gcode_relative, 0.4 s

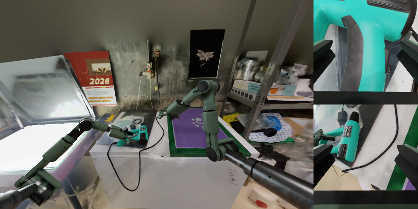R 676 -52 207, 45 47 -76, 33 -88 -35, 75. L 682 170 36, 31 -71 -63, -92 -40 0, 75. Base. Camera 92 0 555, 92 0 -39, 0 -100 0

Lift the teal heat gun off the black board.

T2 G91 G1 X0.2 Y-0.7 Z-3.1
